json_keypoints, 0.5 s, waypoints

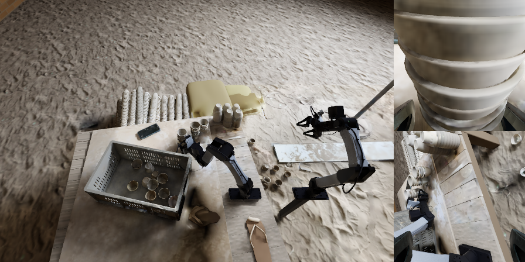R 274 -106 324, 40 61 -68, -19 -67 -71, 91. L 376 605 38, 78 59 -19, 61 -80 1, 78. Camera -426 542 1255, 59 -2 -81, -2 -100 2
{"right": {"points": [226.7, -179.2, 406.6, 285.0, -68.5, 363.9, 263.4, -143.0, 284.9]}, "left": {"points": [282.3, 533.9, 60.3, 406.1, 566.0, 38.2, 346.4, 644.3, 36.9]}}

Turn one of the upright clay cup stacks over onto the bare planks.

{"right": {"points": [226.7, -179.2, 406.6, 285.0, -68.6, 363.9, 263.5, -143.0, 285.0]}, "left": {"points": [289.6, 533.9, 63.6, 410.0, 571.6, 43.2, 356.0, 641.1, 42.6]}}
